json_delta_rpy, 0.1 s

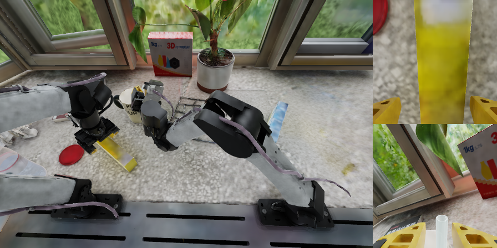R 376 184 155, 93 34 14, 37 -80 -48, 23. L 199 312 63, 8 18 -98, 83 -56 -3, 63. Camera -91 -2 560, 60 3 -80, 3 -100 -1

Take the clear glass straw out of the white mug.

{"left": {"position": {"x": 1.1, "y": 1.2, "z": 2.1}, "grip": 0.68}}
